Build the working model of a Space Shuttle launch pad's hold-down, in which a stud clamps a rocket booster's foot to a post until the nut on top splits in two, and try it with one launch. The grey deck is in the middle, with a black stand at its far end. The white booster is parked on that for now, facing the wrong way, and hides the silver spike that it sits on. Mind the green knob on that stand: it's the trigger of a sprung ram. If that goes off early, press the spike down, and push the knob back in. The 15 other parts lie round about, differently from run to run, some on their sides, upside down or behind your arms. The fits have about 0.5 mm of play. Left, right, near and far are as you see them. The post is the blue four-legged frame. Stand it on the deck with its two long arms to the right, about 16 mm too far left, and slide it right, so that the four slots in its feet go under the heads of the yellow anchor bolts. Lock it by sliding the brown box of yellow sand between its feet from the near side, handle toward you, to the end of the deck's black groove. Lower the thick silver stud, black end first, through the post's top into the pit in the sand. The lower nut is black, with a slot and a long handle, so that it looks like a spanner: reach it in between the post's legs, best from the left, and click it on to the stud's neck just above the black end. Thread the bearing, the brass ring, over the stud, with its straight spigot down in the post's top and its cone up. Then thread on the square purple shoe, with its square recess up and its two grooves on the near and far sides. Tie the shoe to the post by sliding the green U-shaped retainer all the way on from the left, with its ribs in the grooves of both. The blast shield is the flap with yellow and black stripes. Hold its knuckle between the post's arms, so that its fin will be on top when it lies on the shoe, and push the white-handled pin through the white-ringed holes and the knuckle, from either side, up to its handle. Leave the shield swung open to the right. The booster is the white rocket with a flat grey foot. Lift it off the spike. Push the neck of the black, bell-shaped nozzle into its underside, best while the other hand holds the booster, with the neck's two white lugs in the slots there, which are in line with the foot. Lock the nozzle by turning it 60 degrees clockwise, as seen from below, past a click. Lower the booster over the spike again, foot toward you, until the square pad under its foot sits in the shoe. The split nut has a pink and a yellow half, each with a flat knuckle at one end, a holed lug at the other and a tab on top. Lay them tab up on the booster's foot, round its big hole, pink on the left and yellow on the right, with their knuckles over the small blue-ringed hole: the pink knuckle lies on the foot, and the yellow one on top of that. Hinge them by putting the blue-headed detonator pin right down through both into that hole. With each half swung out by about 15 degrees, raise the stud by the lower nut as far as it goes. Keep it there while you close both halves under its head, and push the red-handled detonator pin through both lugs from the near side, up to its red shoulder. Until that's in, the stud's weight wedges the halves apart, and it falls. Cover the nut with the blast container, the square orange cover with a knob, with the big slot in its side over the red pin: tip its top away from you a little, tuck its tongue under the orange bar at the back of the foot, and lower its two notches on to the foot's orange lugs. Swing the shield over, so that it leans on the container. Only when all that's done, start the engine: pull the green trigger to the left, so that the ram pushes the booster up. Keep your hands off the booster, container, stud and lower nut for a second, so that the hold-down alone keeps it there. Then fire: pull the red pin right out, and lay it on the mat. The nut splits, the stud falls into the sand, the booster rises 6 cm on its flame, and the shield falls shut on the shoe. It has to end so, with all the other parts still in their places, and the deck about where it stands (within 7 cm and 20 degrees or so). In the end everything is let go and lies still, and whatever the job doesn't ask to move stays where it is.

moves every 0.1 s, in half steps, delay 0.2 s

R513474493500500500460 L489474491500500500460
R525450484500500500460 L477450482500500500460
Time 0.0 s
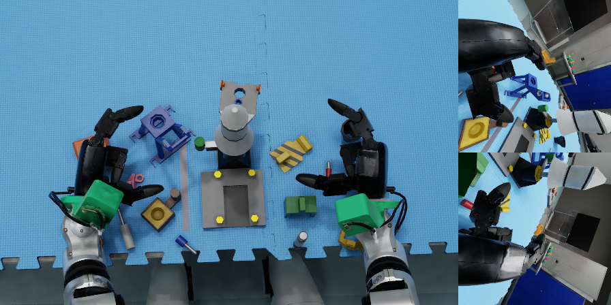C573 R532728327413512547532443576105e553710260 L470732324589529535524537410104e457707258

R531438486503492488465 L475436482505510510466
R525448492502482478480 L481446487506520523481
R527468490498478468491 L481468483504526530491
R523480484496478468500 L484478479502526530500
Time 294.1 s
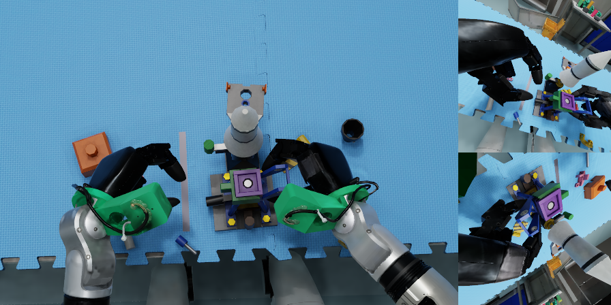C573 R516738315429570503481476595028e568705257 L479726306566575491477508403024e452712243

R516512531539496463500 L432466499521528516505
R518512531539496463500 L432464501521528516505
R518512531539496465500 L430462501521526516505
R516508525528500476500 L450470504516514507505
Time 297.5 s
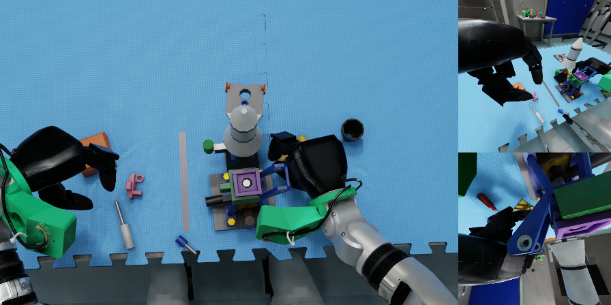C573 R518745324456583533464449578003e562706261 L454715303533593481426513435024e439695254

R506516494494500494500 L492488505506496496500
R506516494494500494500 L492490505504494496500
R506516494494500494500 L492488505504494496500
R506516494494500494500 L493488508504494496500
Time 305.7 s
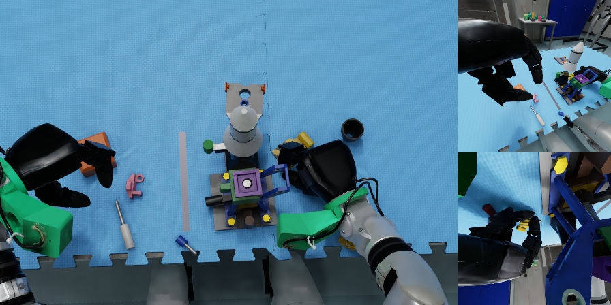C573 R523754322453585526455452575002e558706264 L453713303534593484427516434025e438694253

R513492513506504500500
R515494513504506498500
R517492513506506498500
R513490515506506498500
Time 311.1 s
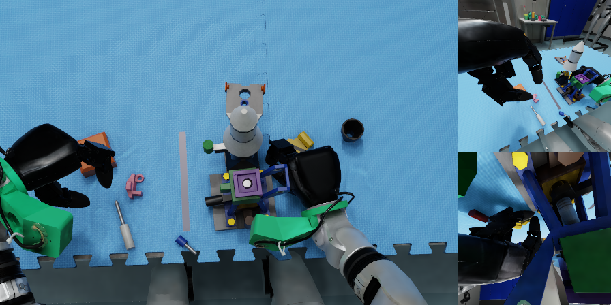C573 R518753325456579544469441574002e553709262 L453713303534593484427515434025e438694253

R537492517506504496500
R535490517506504496500
R535490515504504498500
R531492514504504498500
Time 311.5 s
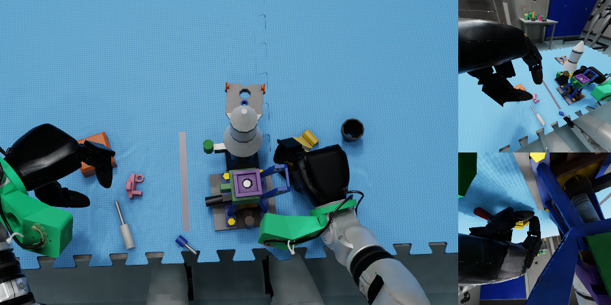C573 R521753325456579544468441574002e554708262 L453713303534593484427515434025e438694253

R527492514504504498500
R529494514504506498500
R529490514506506498500
R531490514506506498500
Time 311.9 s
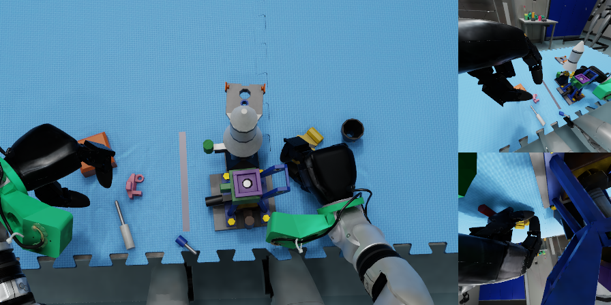C573 R524753326456579543468441574002e555708263 L453713303534593484427515434025e438694253

R533490516506506498500
R531490516506504498500
R525492514506506498500
R519492511504504498500
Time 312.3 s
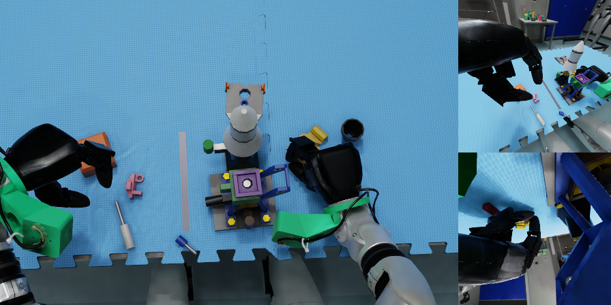C573 R527753326456579544468441574002e555707263 L453713303534593484427515434025e438694253

R515492511504506498500
R515492511504504498500
R515490511506506498500
R517492511504506498500
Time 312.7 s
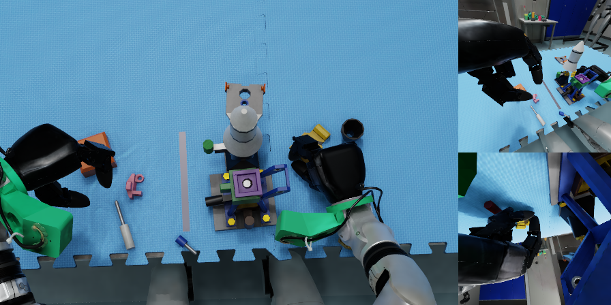C573 R527753326456578544468441574002e555707264 L453713303534593484427515434025e438694253

R515492511504506498500
R519494509504506496500
R519494511504506498500
R517494509504506498500
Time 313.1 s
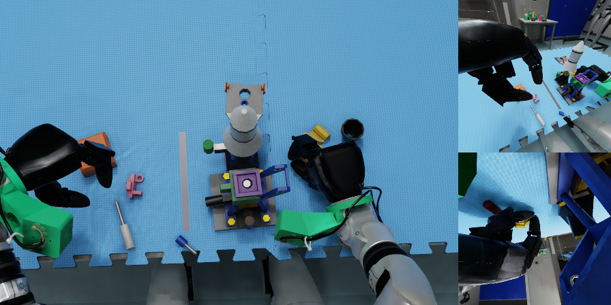C573 R527753326456578544468441574002e555707263 L453713303534593484427515434025e438694253

R517496509504506498500
R517492511506506498500
R517494511504506498500
R515492511504504498500
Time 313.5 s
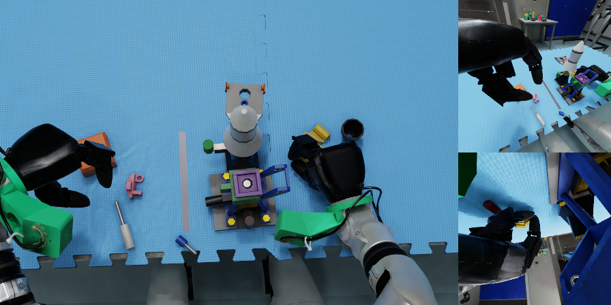C573 R527753326456578544468441574002e555707263 L453713303534593484427515434025e438694253

R515492511504504498500
R515492511506504498500
R515490511506504498500
R513490511506504498500
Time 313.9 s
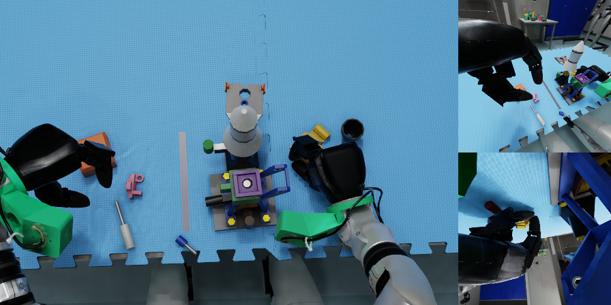C573 R527753326456579544468441574002e555707263 L453713303534593484427515434025e438694253

R513490511506504498500
R515492511504506496500
R515492511504506496500
R513492511504504498500
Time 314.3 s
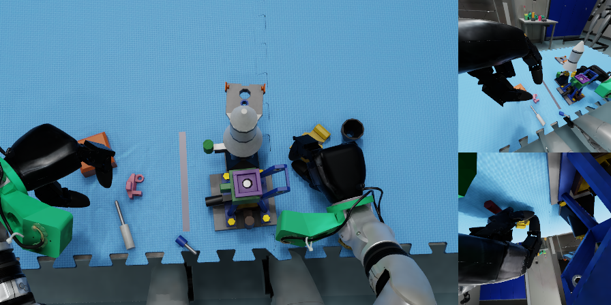C573 R527753326456578544468441574002e555707264 L453713303534593484427515434025e438694253

R517496509504506498500
R519496509504506498500
R515492511506506498500
R515492511504504498500
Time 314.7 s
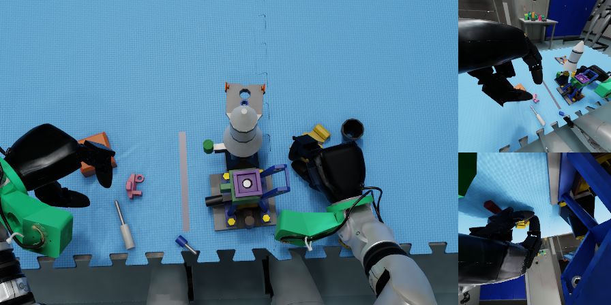C573 R527753326456579544468441574002e555707263 L453713303534593484427515434025e438694253

R515492511504504498500
R515492511504504498500
R517492511506506496500
R517492511506506496500
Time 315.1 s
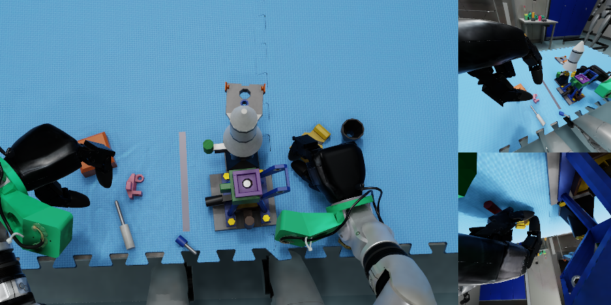C573 R527753326456578544468441574002e555707263 L453713303534593484427515434025e438694253

R515492511506506496500
R517494509504504498500
R517494509504504498500
R517494509504504498500
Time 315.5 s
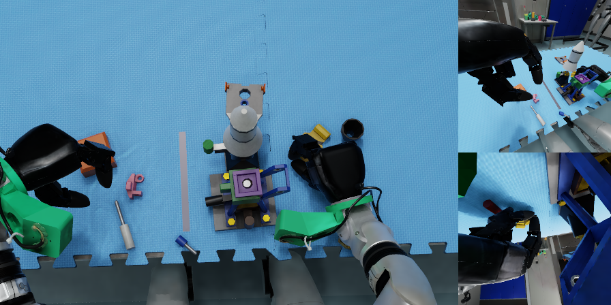C573 R527753327456578544468441574002e555707263 L453713303534593484427515434025e438694253

R515492511504504498500
R515492511506506496500
R511466511506506496500
R509440509506504498500
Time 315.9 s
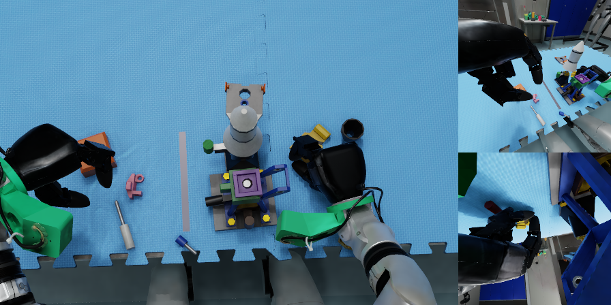C573 R527753326456579544468441574002e556707263 L453713303534593484427515434025e438694253

R503448508506504500500
R495466510506502502500
R507486513504506500500
R515490511504506498500
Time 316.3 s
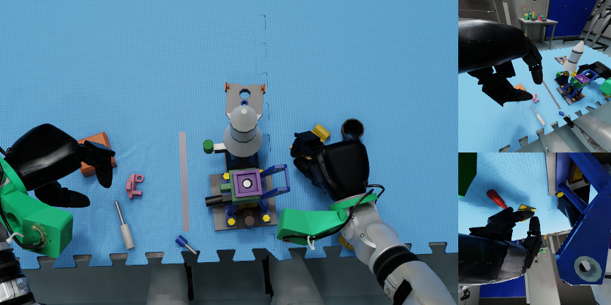C573 R527747326456579544467441574002e562706260 L453713303534593484427515434025e438694253

R517492511504506498500
R517492511504506500500
R517494511504506498500
R517494511504506498500
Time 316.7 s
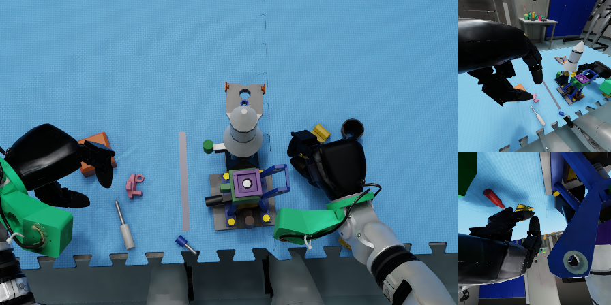C573 R526747326456578544467441573002e562706260 L453713303534593484427515434025e438694253

R517494511504506498500
R517494511504506498500
R517492511504506498500
R517492511504506498500
R517492511504506498500
R517492511504506498500
R519488511505500486523
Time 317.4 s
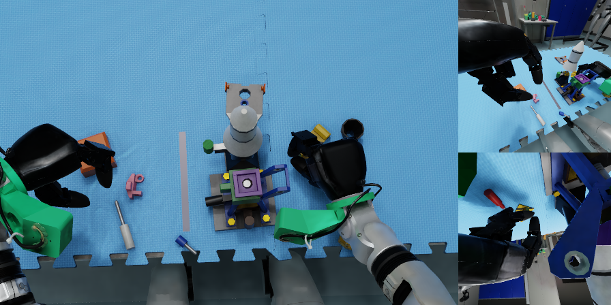C573 R526747326456579543467441574002e562706260 L453713303534593484427515434025e438694253

R521484512506494474523
R519486509507486462517
R511486509505482458512
R511488511505482456509
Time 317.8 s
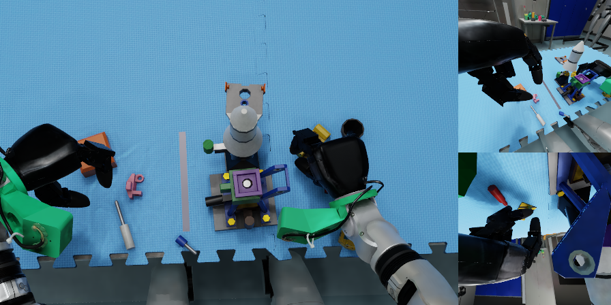C573 R528746326462582542460444573011e564705261 L453713303534593484427515434025e438694253

R513488511507482456507
R517488513507482456506
R519488513507482456506
R515488513507482458505
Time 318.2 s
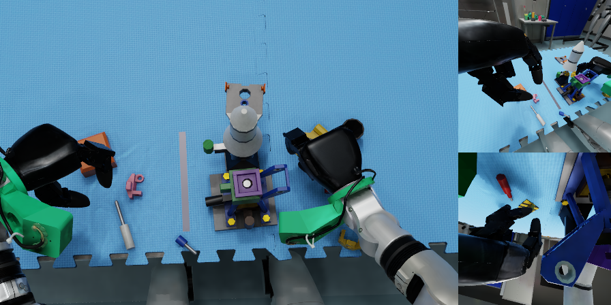C573 R527746326477590537438457566016e566702263 L453713303534593484427515434025e438694253

R519488513507484456505
R517488513507484458505
R517486515507482458505
R517490517506488470505
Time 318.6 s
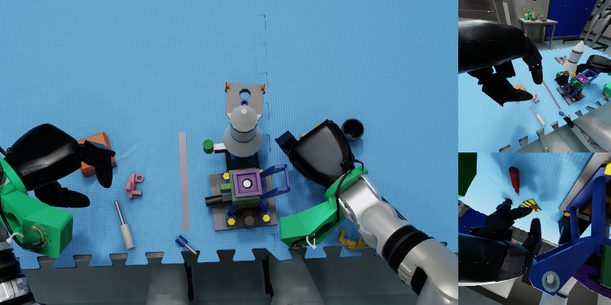C573 R528746325495593536421475556016e567698266 L453713303534593484427515434025e438694253

R517496519507496482505
R516504521507500492505
R516504523506502494505
R514502525506500494505
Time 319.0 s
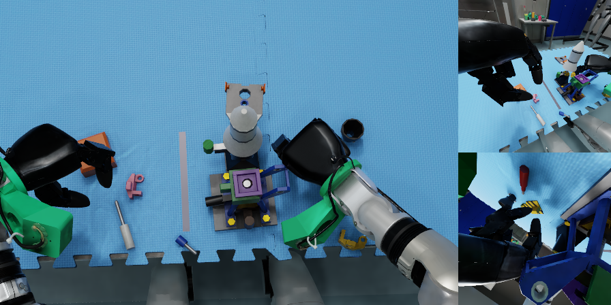C573 R529747325507593536414488549016e566696268 L453713303534593484427515434025e438694253

R512494521508502497505
R513490519508502497505
R513486519508502499505
R513486519508504501505
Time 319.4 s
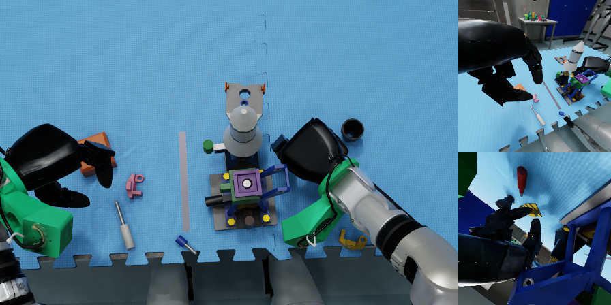C573 R529749326509593535413490548016e564697269 L453713303534593484427515434025e438694253

R513486517508504501505
R511484519508504501505
R511484519508504501505
R513486517508504501505
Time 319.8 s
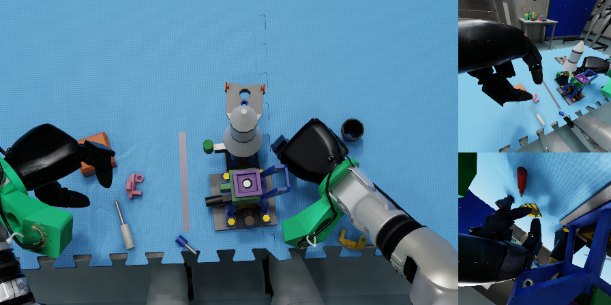C573 R529749326509593536413490548016e564697269 L453713303534593484427515434025e438694253

R513486517508504501505
R513486517508504501505
R513486517508504501505
R513486517508504501505
R511488515506502500505
R507490513504502500505
R503494508502502500505
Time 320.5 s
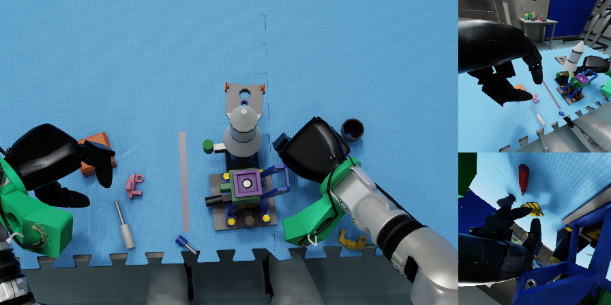C573 R530749327509592537413489548016e564697269 L453713303534593484427515434025e438694253

R502494506502500500505
R502494504502500500505
R500494504502500500505
R500494504502500500505
R502496504500500500505
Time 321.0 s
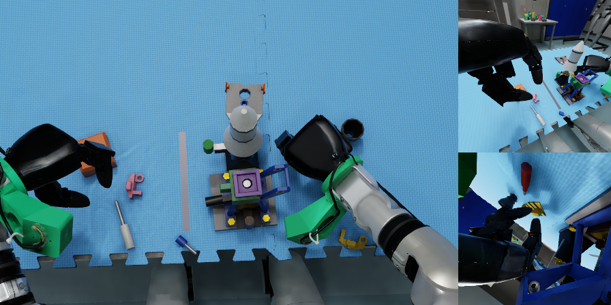C573 R530748328509592538413489549016e564697269 L453713303534593484427515434025e438694253

R502496504500500500505
R502496504500500500505
R502494504502500500505
R500494504502500500505
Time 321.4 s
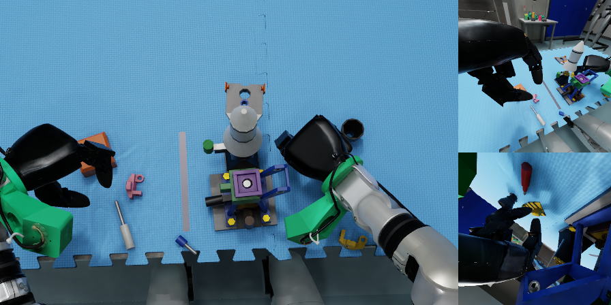C573 R530748328509592538413489548017e564696269 L453713303534593484427515434025e438694253

R500494506502502500505
R502496504502502500505
R502496504500500500505
R500496504500500500505
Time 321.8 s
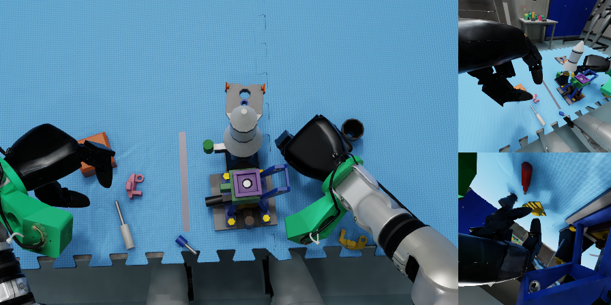C573 R530748328510592538413489549017e564696269 L453713303534593484427515434025e438694253

R502496504500500500505
R502496504502502500505
R502496504502500500505
R500496504502500500505
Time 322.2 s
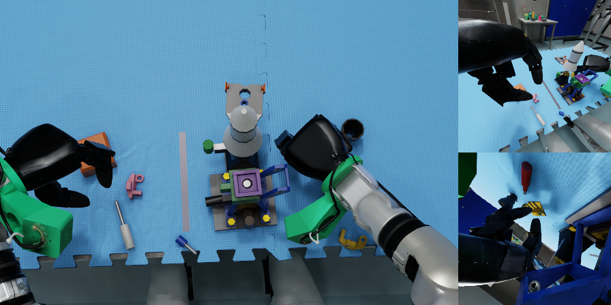C573 R530748328510592538413489548017e564696269 L453713303534593484427515434025e438694253

R500498502500500500505
R501506508500500500505
R501512512500498500505
R499516512502496500505
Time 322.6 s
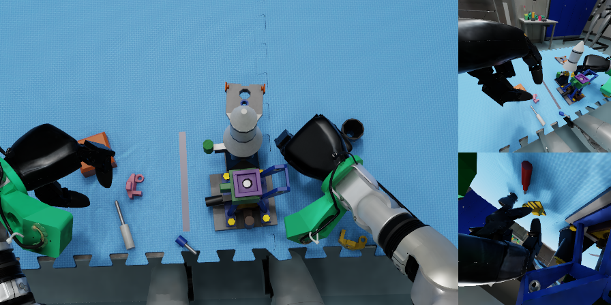C573 R530748328510592538413489549017e564697269 L453713303534593484427515434025e438694253

R503516510502496498505
R505512508500498498505
R507512509500500498505
R505512510500500498505
